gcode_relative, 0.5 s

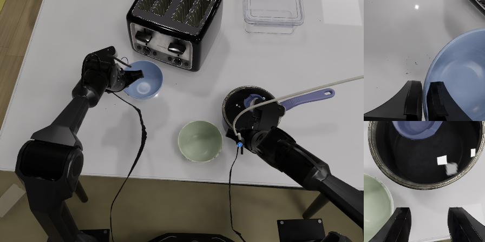R 273 -138 145, 41 0 -91, -23 -97 -10, 34. L 461 233 97, 40 -3 -91, 27 -95 14, 3. Camera -13 32 903, 40 2 -91, 2 -100 -1

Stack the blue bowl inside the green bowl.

T1 G91 G1 X-0.5 Y-0.4 Z0.6 A0.0 B0.0 C0.0 S34.4
T2 G91 G1 X-6.1 Y-7.0 Z7.0 A0.1 B-0.3 C-1.7 S0.0
